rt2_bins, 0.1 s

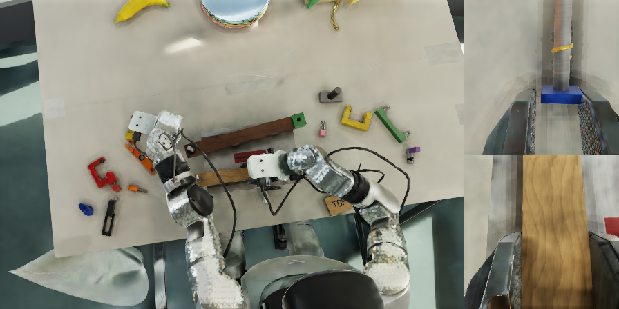R 244 59 81, -3 77 -64, 100 3 -1, 30. L 369 253 18, 7 18 -98, 91 -41 -1, 20. Camera 176 101 833, 16 -2 -99, -10 -99 0

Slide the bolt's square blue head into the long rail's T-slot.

0 128 128 128 128 128 128 255 128 128 128 128 128 128 255
